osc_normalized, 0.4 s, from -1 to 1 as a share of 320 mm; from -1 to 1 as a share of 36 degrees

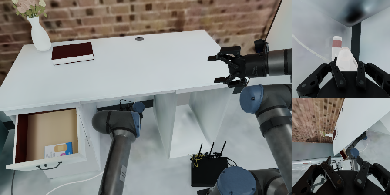R 269 -263 202, 57 71 -40, -15 -39 -91, 88. L 845 8 -568, 56 24 -79, 80 10 60, 60. Camera -272 73 603, 73 -14 -66, -19 -98 0

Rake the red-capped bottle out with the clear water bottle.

[0.000, 0.000, 0.000, 0.000, 0.000, 0.000, -1.00, -0.059, -0.004, -0.002, -0.001, -0.002, 0.016, 0.53]
